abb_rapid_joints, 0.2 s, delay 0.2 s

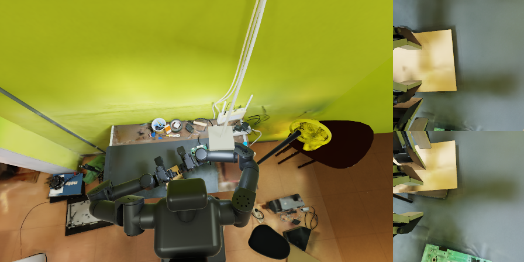R joints -65 -27 96 -104 -142 30 -63, 271 34 67, -8 20 -98, 38 -90 -22, 49. L joints -24 60 -69 -135 127 -5 72, 234 121 62, 8 -18 -98, 39 -90 20, 56. Camera 13 -34 1352, 40 -2 -92, -5 -100 1
T_ROB_R: MoveAbsJ [-64.9,-26.8,96.5,-103.6,-141.6,30.2,-63.2], vmax, fine, tool0;
T_ROB_R: g_MoveTo 48.7;
T_ROB_L: MoveAbsJ [-24.1,60.3,-69.4,-134.8,127.4,-5.0,72.0], vmax, fine, tool0;
T_ROB_L: g_MoveTo 55.7;

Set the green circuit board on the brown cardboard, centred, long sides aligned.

T_ROB_R: MoveAbsJ [-65.1,-30.3,94.9,-103.6,-141.6,33.2,-60.8], vmax, fine, tool0;
T_ROB_R: g_MoveTo 49.4;
T_ROB_L: MoveAbsJ [-26.6,56.2,-69.2,-131.6,128.5,-2.9,73.3], vmax, fine, tool0;
T_ROB_L: g_MoveTo 55.5;
